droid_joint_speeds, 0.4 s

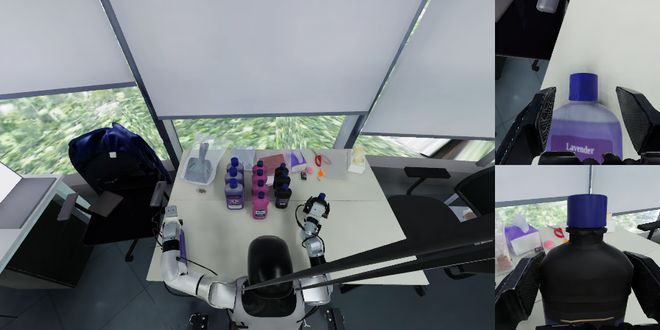R joints -22 -24 -2 -22 29 28 -41, 368 -280 172, 86 -51 -2, -51 -86 1, 73. L joints -38 77 -16 28 -70 57 8, 325 414 76, 54 31 -78, 26 -94 -20, 56. Camera -107 62 1010, 64 -1 -76, -3 -100 -1

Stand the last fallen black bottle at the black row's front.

[0.05, 0.04, 0.45, 0.04, -0.16, -0.46, 0.44, 0.25, 0.00, 0.00, 0.00, 0.00, 0.00, 0.00, 0.00, 0.32]
